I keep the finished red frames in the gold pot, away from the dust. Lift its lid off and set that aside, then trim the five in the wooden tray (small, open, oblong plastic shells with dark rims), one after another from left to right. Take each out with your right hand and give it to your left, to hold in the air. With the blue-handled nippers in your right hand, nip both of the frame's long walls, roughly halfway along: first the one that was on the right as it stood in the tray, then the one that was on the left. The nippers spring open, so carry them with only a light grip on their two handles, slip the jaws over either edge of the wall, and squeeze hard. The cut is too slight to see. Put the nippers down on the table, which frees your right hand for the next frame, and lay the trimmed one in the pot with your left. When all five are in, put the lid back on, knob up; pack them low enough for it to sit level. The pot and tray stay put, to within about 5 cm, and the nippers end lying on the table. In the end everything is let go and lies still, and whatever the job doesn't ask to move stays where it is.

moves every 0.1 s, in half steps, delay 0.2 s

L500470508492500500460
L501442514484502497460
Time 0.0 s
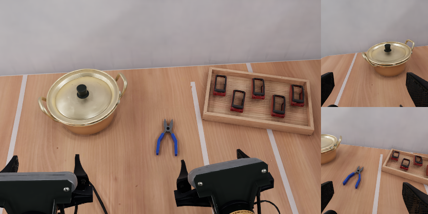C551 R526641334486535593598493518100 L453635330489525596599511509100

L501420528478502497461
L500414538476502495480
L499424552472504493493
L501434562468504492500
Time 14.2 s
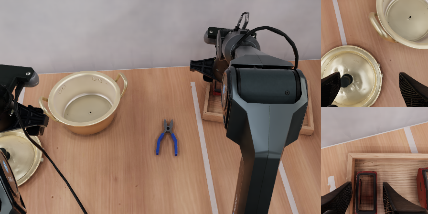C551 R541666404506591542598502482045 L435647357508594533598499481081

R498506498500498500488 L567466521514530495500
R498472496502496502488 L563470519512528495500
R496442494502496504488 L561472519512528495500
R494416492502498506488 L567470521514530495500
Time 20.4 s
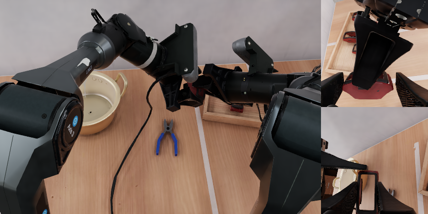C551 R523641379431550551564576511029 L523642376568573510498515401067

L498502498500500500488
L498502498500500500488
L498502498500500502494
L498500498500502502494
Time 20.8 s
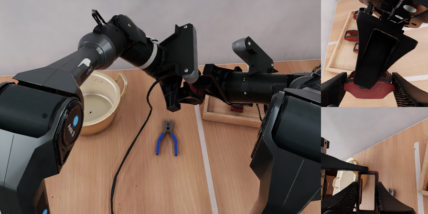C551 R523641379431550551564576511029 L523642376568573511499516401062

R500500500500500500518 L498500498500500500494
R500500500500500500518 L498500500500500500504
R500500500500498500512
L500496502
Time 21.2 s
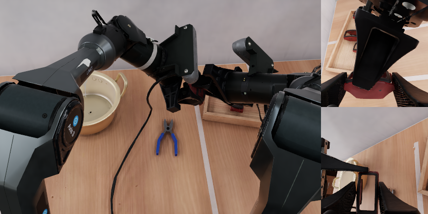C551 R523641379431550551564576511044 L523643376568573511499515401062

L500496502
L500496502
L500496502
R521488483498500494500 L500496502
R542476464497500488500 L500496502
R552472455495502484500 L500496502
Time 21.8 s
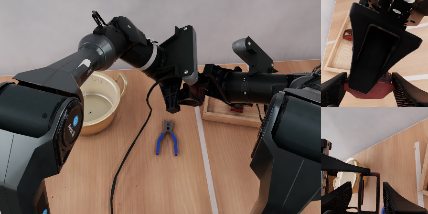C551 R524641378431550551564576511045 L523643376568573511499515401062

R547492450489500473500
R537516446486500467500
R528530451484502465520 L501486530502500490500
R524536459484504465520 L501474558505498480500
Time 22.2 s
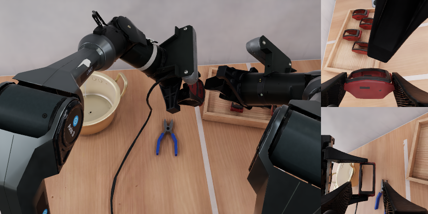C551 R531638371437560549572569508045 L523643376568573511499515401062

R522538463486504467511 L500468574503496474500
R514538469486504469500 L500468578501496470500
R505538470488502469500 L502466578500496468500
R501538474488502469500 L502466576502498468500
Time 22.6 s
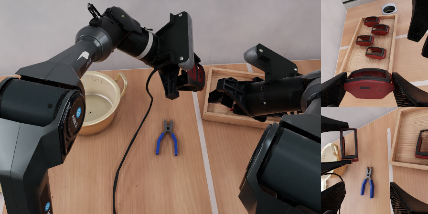C551 R535642365449574545583556503065 L523638387575565515502520402062

R487542477486504463500 L502478548462472468500
R473546481484504459500 L501490520421448470500
R452546494484506459500 L502498502395436471500
R440544503486506459500 L504500498391436473500
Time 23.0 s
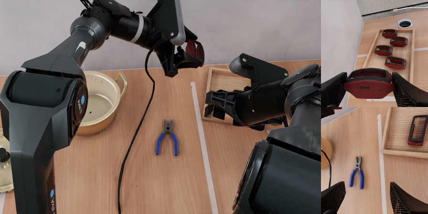C551 R532647360463585538592540499065 L523634397582555518518505402062

R448534507490506467500 L502500498411448478500
R443532513491506472500 L502502498419452480500
R441532519491504474500 L500502498423454482500
R437528523495504474500 L500502498425456482500
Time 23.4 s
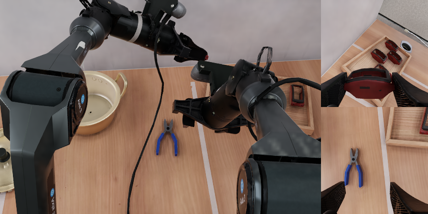C551 R522653359480594529597522495065 L523634397582554517546455423062

R453518524499502480500 L500502496441466485500
R463522520501502484500 L500502496449470487500
R471526519501500488500 L500504498454474490500
R473528517500500490500 L500504496458476490500
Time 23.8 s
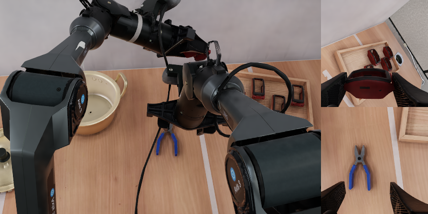C551 R513657361492597525599510492065 L523633397582554517555430455062

R477524517502500492500 L500504496464480490500
R479518517504498494500 L500504496470484493500
R481516515504498494500 L500504496472486493500
R481514515504498494500 L500504496474488493500
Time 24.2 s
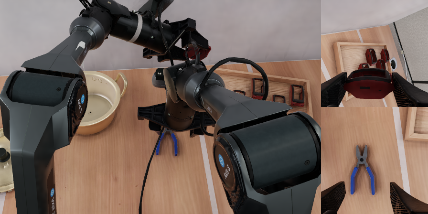C551 R510661362498597523599505491065 L523633397582554518557421476062

R481514515502498496500 L500504496476488495500
R481514515 L500504496476488495500
R485512513504496496500 L500504496482492495500
R490508509504496498500 L500504496488496497500
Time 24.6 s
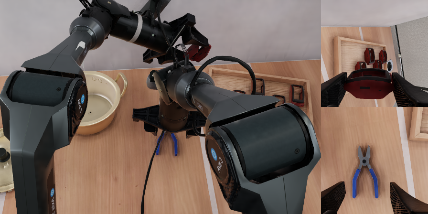C551 R508663363500598522600502490065 L523633397582554518556418490062

R492504510 L500504496494498498500
R492502510 L500504496
R494502510 L500504496
R494502510 L500504496
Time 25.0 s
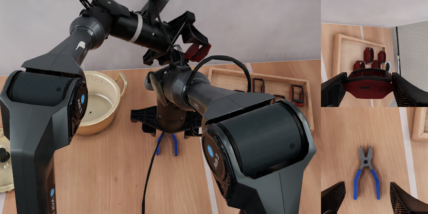C551 R508664363501598522600501491065 L523633397582554518555417494062

R494502510 L500504496
R496502506
hold
hold
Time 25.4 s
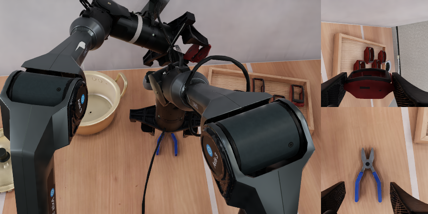C551 R507664364500597523600502492065 L523634397583554517555417495062

hold
hold
R498512496
R496524494500496500500
R497536490
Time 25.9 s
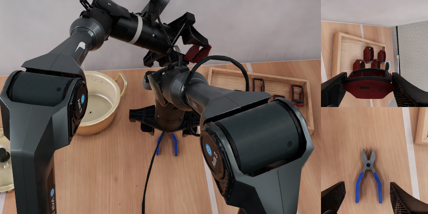C551 R507664364500597524600502492065 L523634397583553517555417495062

R499546482
R503546480
R503542482
R503530486
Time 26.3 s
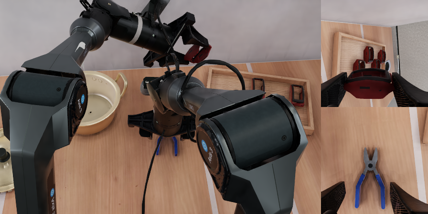C551 R506670363500597525600502494065 L523634397583553517555417495062

R503522488
R505514488
R505510488
R505508488496498498494
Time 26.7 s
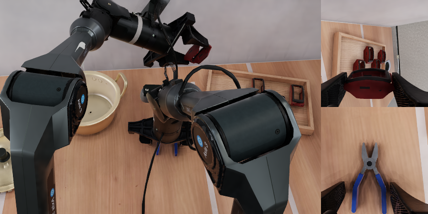C551 R506673363499597525600502494065 L523634397583553517555417495062

R504508490496498498494
R504508490496500498488
R504506490498500498488
R504504490498500498488
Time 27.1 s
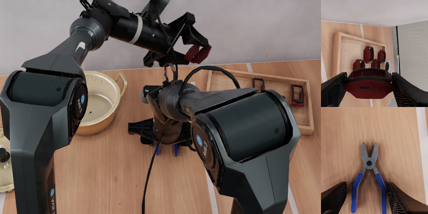C551 R506673362500597525600502494056 L523634397583553517555417495062

R504504492498500500491
R502504494498500500494
R500504494
R500502494
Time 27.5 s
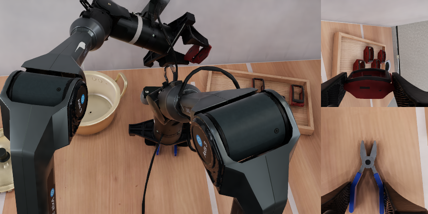C551 R506674362500597525600501495045 L523634397583553517555417495062

R500502494
R500502496
R506474492500500506500 L497508488
R513444489502498510500 L495516474
R515428489503496512500 L493516470
R529424489509494522500 L492514466
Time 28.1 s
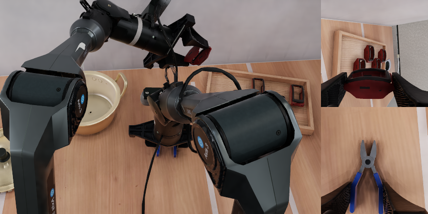C551 R507672360498597524600503496044 L523636394583554515555416497062

R539430486512490533500 L490516463
R545438480514488541500 L490520459506498500500
R545442478516486545500 L490522457506498500500
R541444480516486543500 L490520459506498500500
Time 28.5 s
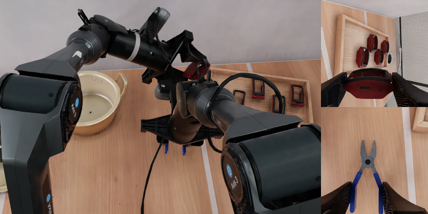C551 R513662356482595526598519499044 L522640386583554514554416497062

R533448484516486537500 L490518467506498502500
R527454487515488529500 L491514476506498502500
R516466495513492519500 L493506488506496502500
R516470497511492515500 L494504492506496500500
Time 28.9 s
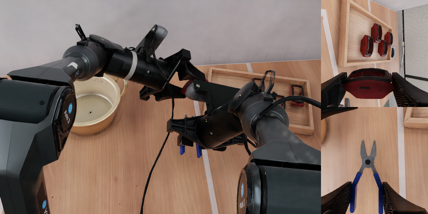C551 R519656352460587530591540505044 L521644379583553513554416496062

R516470497509494514500 L494504494506498500500
R516470497509494512500 L494504492
R514472499509494512500 L494504494
R514474499509496510500 L494504494
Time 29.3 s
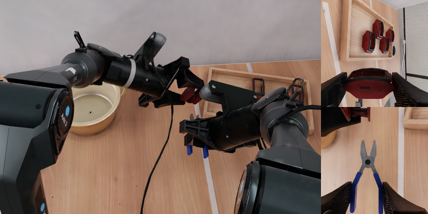C551 R521654350452582531588548509044 L521645376584553514554416496062

R514474499509496510500 L492504496504496502500
R514476499507496510500 L492504496504496502500
R510478500508496508500 L494502498
R508482502506496504500 L496500502
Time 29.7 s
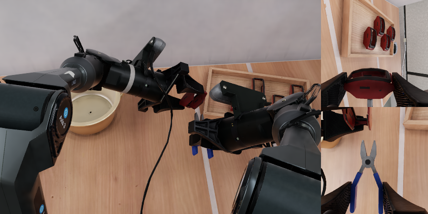C551 R523651349447579532584552511044 L520646374584553514554416496062

R506486506 L496498506
R504488506 L496496506
R506488508 L496496506
R506488508 L498498506
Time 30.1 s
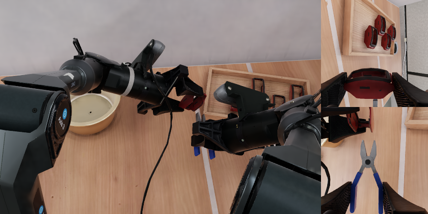C551 R523651348445577532583554512044 L520646373583553515554416496062

R506488508 L498500504
R504492508
R502494506
hold
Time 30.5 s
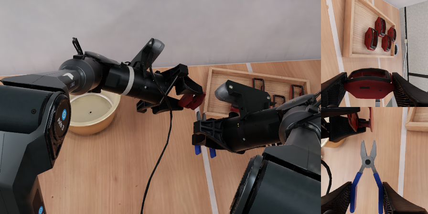C551 R524650349445577533583554514044 L520646374583553516555416495062

hold
hold
hold
R494514508
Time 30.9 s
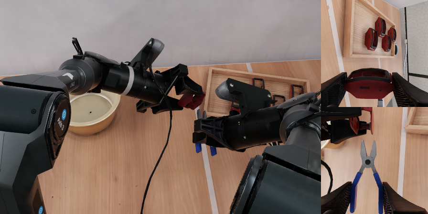C551 R524649349445577533583554514044 L520646374583553516555416495062

R487522513
R487528517
R489526513
R491518512
R493512512
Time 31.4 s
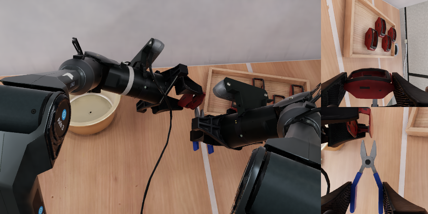C551 R523652352445576534583554514044 L520646374583553516555416495062

R495508514
R497504518
R499500520
R499500520
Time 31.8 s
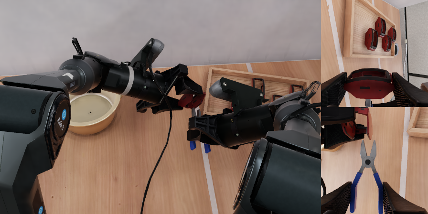C551 R522653354444576533583555514044 L520646374583553516555416495062

R501502516
R501502512
R502502508500502498460
R500502506500502498460
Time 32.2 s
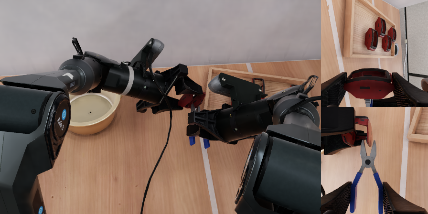C551 R522653356444576533583555514044 L520646374583553516555416495062

R500502504500502498466
R500502504500502498466
R502502504500502500467
hold
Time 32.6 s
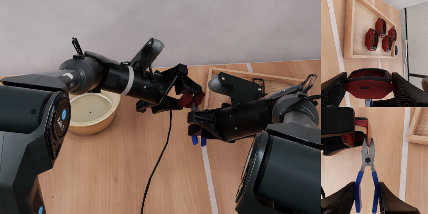C551 R521653356445576533583554514034 L519646374583554517555417495062

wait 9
R500500500500500500514
R500500500500500500508
R500500500500500500506
hold
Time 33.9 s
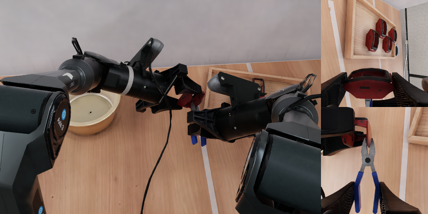C551 R522653357445576533583554513044 L519646374583553516555416495062

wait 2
R501500480
R504500464
R502500460
R498500464
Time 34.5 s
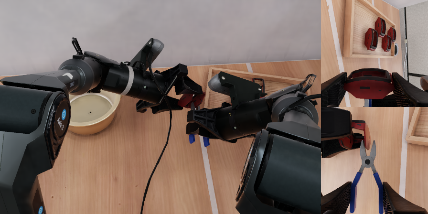C551 R522653356445576534583554513044 L519646374583553516555416495062

R475488473
R457476476
R459478486
R470488495
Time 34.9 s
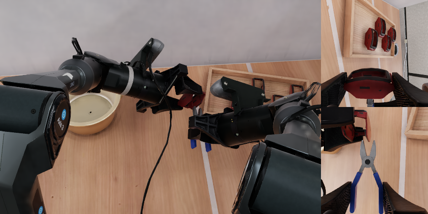C551 R520651353446576535583554513044 L519646374583553516555416495062

R486496497
R494496504
R498496510
R495498514
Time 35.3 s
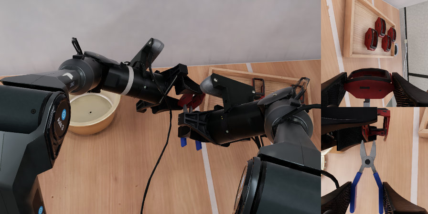C551 R517649353444576534583555513044 L519646374583553516555416495062

R497500512
R498502510
R498502508
R498502504498498498460
